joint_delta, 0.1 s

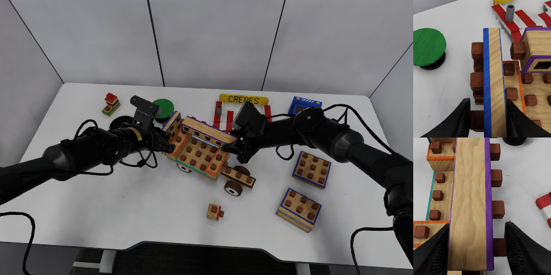R joints 19 105 -69 57 41 -87, 379 -46 155, 26 68 -69, 92 -38 -3, 43. L joints -24 91 -52 1 10 1, 390 139 153, 64 -29 -71, -41 -91 0, 27. Camera 20 -8 695, 56 4 -83, 7 -100 0

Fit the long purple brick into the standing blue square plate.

R505511487498498505457 L500500500500500500473
